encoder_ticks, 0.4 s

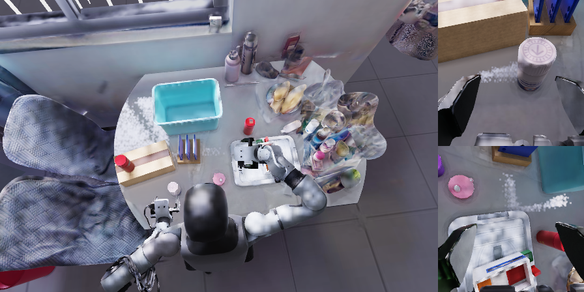R joints -102 -96 75 -25 50 28 49, 288 -131 209, 35 47 -81, 93 -9 35, 81. L joints 59 68 -5 -59 -38 -9 41, 156 188 95, 87 0 -50, -3 -100 -5, 78. Camera -21 -20 1068, 37 -2 -93, -8 -100 -1
886,957,2898,1764,2612,2369,2610,81,2714,2826,1992,1381,1613,1945,2511,78

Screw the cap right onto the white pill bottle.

886,957,2898,1764,2612,2369,2610,81,2428,3132,1540,1372,1648,1643,2890,78
